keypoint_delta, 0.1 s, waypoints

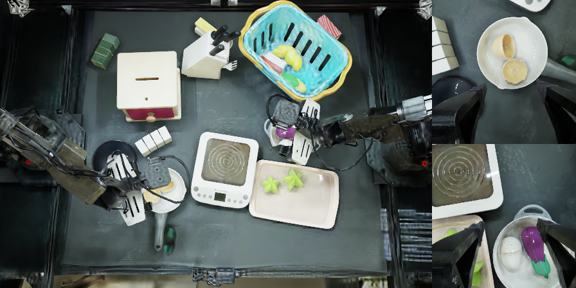R 156 961 272, -58 80 16, 30 3 95, 62. L -163 966 137, 29 95 13, 35 3 -94, 62. Camera 1055, 1 97 25, 100 -1 0

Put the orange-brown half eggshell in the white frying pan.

R500500500 L503494497505496491504500501
